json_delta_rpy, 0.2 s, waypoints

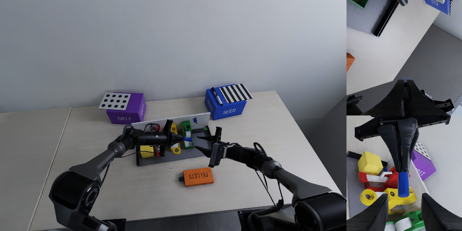R 284 -93 217, 51 81 -27, 73 -25 63, 37. L 316 -10 211, 20 -87 -46, 55 -29 78, 5. Camera -77 17 874, 62 -1 -79, -6 -100 -3

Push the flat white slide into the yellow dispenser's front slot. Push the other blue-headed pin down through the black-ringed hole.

{"right": {"position": {"x": 10.0, "y": 14.5, "z": -8.1}, "rotation": {"roll": 0.1, "pitch": 0.4, "yaw": 0.1}}, "left": {"position": {"x": -0.1, "y": -0.1, "z": 0.1}, "grip": 0.00}}
